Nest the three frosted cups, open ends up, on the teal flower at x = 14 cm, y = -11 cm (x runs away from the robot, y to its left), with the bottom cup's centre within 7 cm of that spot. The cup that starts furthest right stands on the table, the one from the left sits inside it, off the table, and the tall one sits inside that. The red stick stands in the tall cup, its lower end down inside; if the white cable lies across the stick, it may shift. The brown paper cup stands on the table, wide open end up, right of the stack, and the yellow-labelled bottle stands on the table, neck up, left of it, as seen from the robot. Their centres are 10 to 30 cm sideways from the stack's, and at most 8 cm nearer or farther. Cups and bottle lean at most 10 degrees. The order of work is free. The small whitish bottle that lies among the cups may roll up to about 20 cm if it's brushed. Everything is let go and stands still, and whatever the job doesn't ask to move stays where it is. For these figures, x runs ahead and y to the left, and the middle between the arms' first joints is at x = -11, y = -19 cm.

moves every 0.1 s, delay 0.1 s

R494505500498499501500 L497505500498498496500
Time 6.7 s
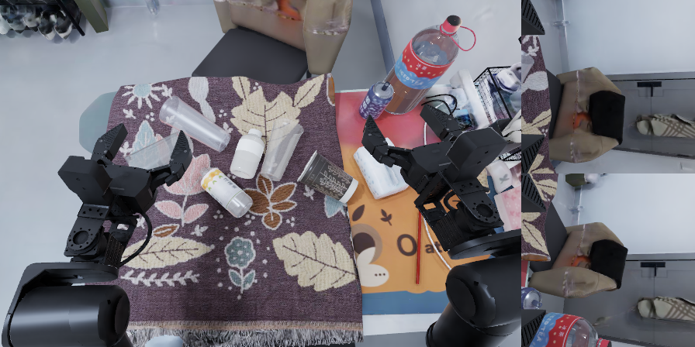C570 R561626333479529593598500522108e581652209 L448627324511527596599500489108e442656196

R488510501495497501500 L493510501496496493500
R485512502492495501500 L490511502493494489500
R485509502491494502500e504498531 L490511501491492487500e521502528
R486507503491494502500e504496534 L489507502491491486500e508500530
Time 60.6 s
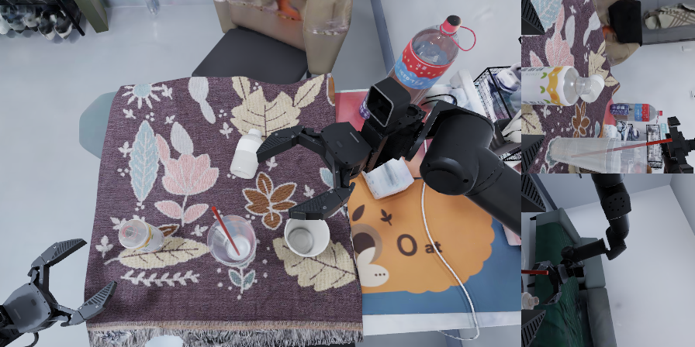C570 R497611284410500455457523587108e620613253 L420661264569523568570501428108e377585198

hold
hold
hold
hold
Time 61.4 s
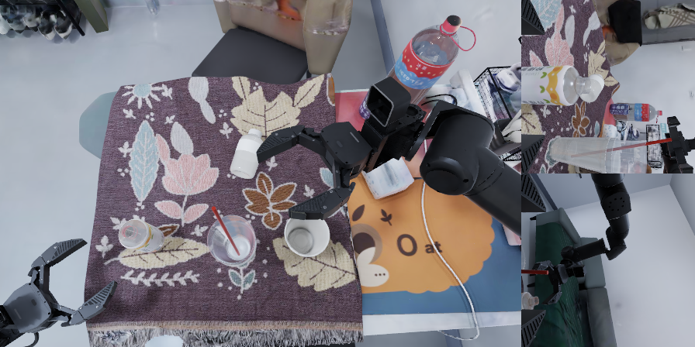C570 R497611284410500455457523587108e620613253 L420661264570523568570501428108e377585198

done
